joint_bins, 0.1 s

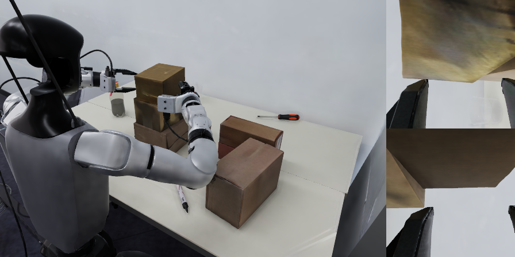R joints -52 -47 34 4 -24 -12 10, 405 -33 249, 68 73 0, 0 0 100, 42. L joints -43 75 -26 3 -2 -24 -22, 379 145 248, 73 -66 -17, -25 -3 -97, 43. Camera -273 -499 595, 73 46 -51, 53 -85 1

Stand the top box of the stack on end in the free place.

129 129 127 128 127 127 129 132 128 128 128 129 128 127 129 130
